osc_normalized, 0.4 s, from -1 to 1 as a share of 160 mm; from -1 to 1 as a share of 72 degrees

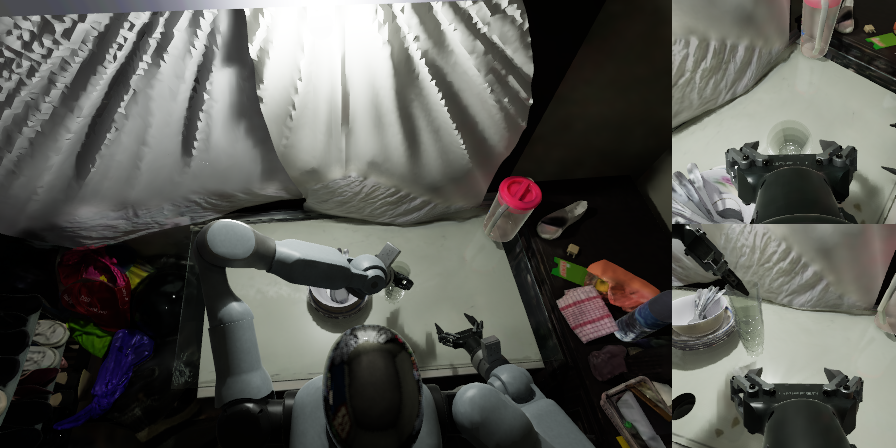R 307 -301 136, 79 22 -58, 27 -96 0, 95. L 439 -152 204, 41 -41 -81, -71 -71 0, 95. Camera -107 46 1352, 54 -1 -84, -4 -100 -1

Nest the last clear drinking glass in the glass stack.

[0.000, 0.000, 0.000, 0.000, 0.000, 0.000, -0.88, -0.026, 0.023, 0.044, 0.000, 0.001, 0.000, -0.90]
